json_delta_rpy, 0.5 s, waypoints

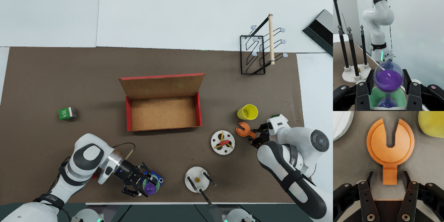R 463 -463 12, 5 9 -99, 86 -51 0, 54. L 238 59 143, -59 -80 -14, -81 59 4, 53. Camera 458 11 882, 15 -2 -99, 1 -100 2

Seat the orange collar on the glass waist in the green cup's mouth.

{"right": {"position": {"x": 2.7, "y": -1.6, "z": 0.3}, "rotation": {"roll": -0.1, "pitch": -0.4, "yaw": -0.3}, "grip": 0.00}, "left": {"position": {"x": -1.2, "y": 1.1, "z": 3.7}, "rotation": {"roll": -0.2, "pitch": 0.0, "yaw": 0.4}, "grip": 0.14}}
